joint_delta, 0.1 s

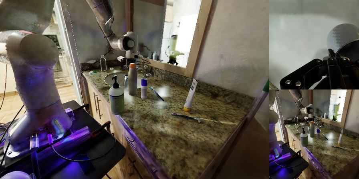R joints 19 27 -10 -113 6 134 34, 579 98 11, -10 -2 -99, 49 87 -6, 5. Camera -18 -507 327, 66 61 -44, 68 -73 2

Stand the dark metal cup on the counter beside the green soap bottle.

R504488500487498501506495
